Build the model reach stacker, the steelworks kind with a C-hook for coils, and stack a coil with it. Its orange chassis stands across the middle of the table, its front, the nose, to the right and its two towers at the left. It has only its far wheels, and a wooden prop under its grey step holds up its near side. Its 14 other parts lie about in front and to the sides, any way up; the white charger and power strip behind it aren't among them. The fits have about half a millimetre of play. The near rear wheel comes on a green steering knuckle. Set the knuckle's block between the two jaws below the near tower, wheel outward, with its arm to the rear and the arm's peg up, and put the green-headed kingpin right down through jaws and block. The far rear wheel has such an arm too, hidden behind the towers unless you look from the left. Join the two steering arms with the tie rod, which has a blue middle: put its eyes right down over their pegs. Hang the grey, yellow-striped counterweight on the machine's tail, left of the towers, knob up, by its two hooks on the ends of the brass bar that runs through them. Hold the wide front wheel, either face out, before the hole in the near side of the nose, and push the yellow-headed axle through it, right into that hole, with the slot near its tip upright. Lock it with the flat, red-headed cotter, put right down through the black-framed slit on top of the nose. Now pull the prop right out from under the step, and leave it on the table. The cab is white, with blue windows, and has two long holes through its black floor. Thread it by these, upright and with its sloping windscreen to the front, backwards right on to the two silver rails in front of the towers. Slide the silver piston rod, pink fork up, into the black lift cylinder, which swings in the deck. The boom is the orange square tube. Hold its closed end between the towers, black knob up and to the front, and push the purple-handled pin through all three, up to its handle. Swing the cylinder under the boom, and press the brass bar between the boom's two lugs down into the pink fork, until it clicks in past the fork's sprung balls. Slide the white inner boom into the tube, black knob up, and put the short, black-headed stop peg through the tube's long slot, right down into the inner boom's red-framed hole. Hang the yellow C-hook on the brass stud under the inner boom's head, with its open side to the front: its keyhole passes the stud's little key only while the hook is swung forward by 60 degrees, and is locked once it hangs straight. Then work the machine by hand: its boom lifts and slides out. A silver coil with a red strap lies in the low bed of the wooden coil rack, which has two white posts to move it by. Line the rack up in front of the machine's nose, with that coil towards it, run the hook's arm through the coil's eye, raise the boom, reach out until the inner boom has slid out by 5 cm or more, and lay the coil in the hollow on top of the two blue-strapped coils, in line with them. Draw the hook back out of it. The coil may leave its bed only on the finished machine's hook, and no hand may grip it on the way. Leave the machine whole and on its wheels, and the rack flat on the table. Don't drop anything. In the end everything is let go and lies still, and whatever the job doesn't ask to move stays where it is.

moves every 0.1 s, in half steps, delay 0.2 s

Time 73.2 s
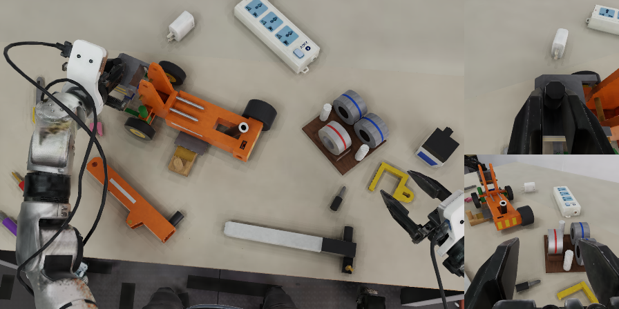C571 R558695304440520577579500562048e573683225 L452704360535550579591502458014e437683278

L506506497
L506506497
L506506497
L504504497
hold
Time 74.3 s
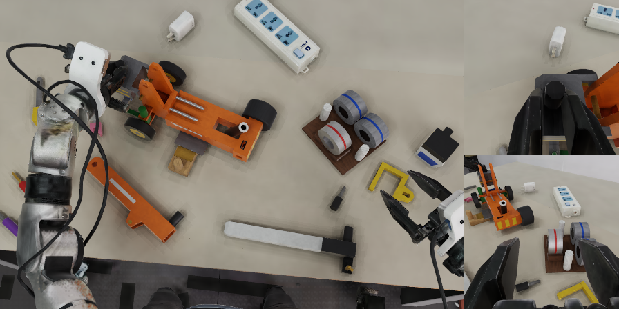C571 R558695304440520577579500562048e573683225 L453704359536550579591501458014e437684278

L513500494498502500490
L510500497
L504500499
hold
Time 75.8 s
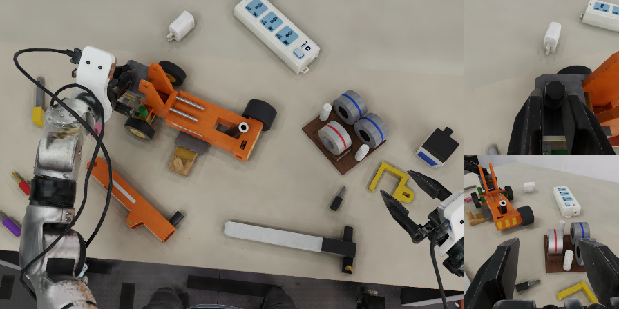C571 R558695304440520577579500562048e573683225 L456707358536551578591500458014e437685277

L500504498
L502504498
L500504500
hold
hold
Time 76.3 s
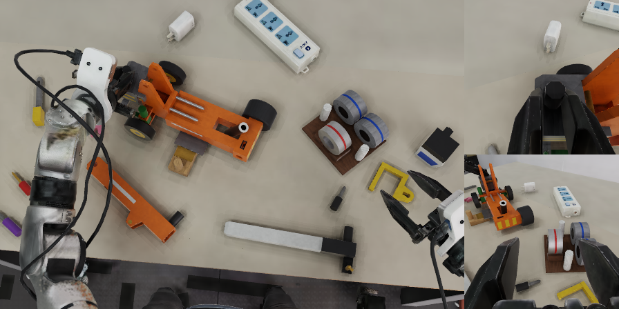C571 R558695304440520577579500562048e573683225 L456707358536551578591500458014e437685277

hold
hold
L500502500500500500514
L500502500500500500512
L500500500500500500509
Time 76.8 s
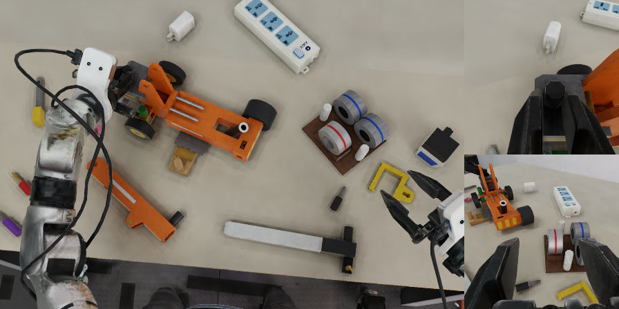C571 R558695304440520577579500562048e573683225 L456707358537550578590501457014e437685277

L496500501
L496500501
L496500501
L493494491
L490488483
L488480475498502502500
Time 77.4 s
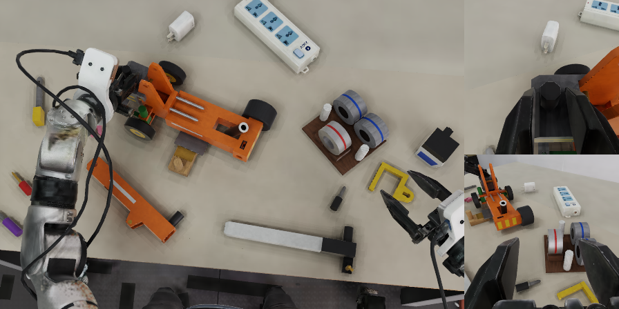C571 R558695304440520577579500562048e573683225 L456708358537550578590500457024e437686277

L490474471498504502500
L482472460495510511500
L478472449495516519500
L476486445489528534500
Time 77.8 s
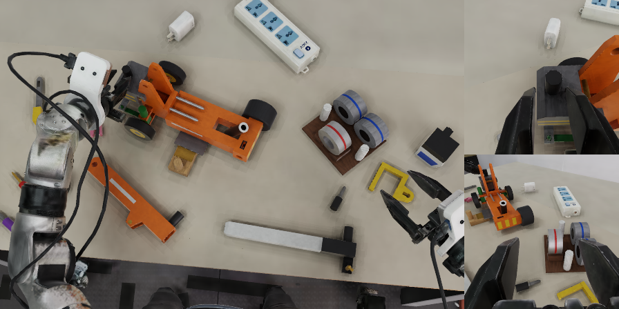C571 R558695304440520577579500562048e573683225 L453705354536552577589504455024e433684274

L476504445484536543500
L474526445479540551500
L468528448484540555500
L469524450484540555500
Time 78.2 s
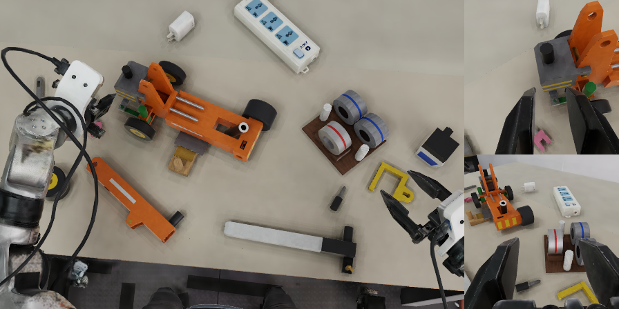C571 R558695304440520577579500562048e573683225 L449702345536565567578518440024e426678270

L467524450484540555500
L465522451484540555500
L465522451484540555500
L467522452484540555510
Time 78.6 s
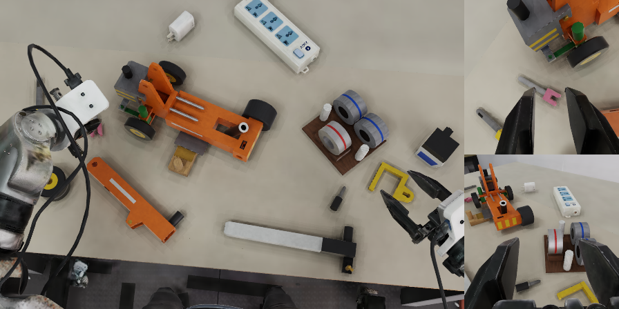C571 R558695304440520577579500562048e573683225 L443706336527581552552533421024e423671268

L465520454484540555510
L464520457484540555516
L464520457484540555512
L464522459484540557517
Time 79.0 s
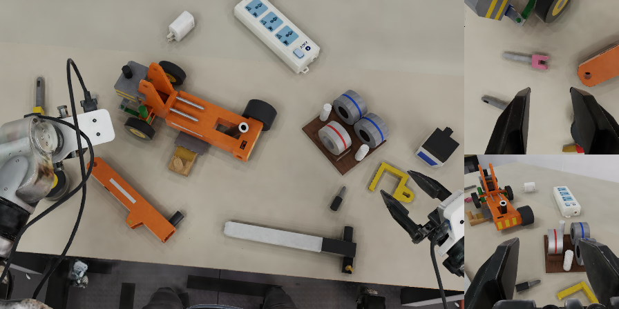C571 R558695304440520577579500562048e573683225 L438710327511592538518536408035e421667265

L466520458484540557512
L466518460484540555517
L464516461486540555512
L464516463486540555517
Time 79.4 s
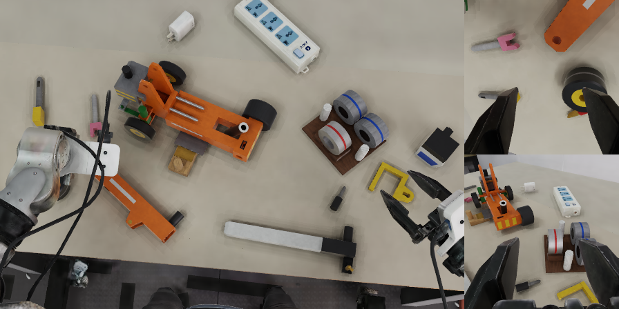C571 R558695304440520577579500562048e573683225 L434714319489595528482526405056e421665264

L464516463484540557512
L469514468486530544511
L475510477491522534506
L482506486497510519500
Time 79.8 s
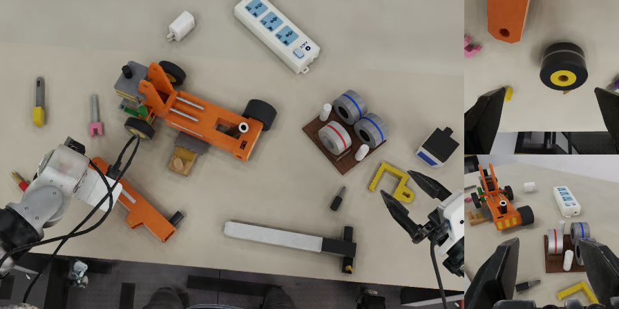C571 R558695304440520577579500562048e573683225 L429717312466591525453507412076e420664263

L487502494499502510500
L490500497
L490500499
L490502501
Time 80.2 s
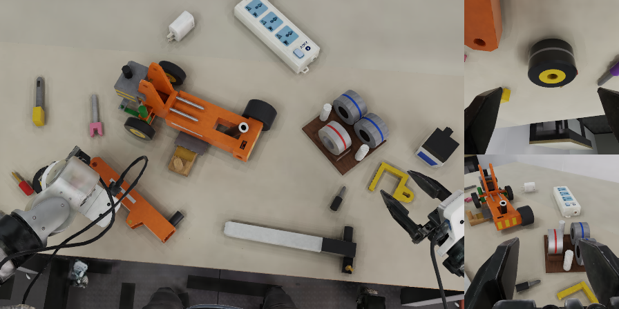C571 R558695304440520577579500562048e573683225 L428718309459587526445499417080e420664262

L492502501
L494500501
hold
hold
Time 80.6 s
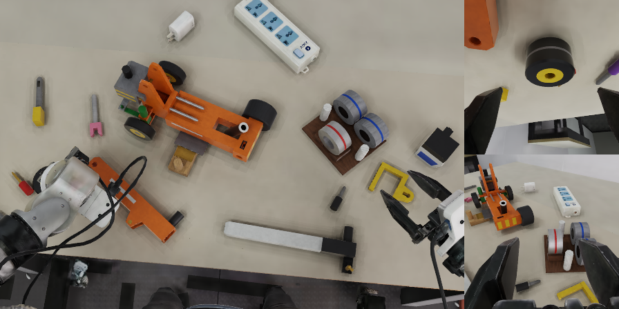C571 R558695304440520577579500562048e573683225 L427718309458587526445499416080e420664262

hold
hold
hold
L491520505
